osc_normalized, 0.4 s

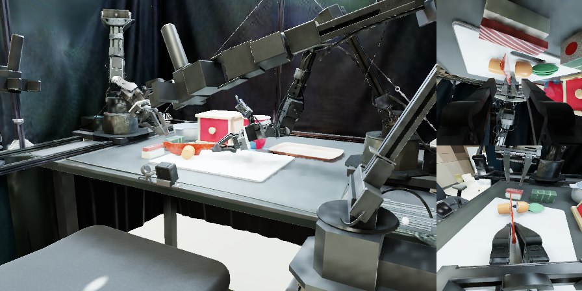R -64 16 37, -41 87 -27, 91 42 -3, 4. L -114 172 79, 17 -75 -64, 93 33 -15, 34. Camera -985 -524 287, 85 48 -22, 50 -87 0

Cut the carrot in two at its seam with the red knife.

[-0.208, -0.122, 0.004, 0.000, 0.000, 0.000, 1.00, -0.097, 0.222, 0.288, -0.177, 0.241, -0.212, -0.56]
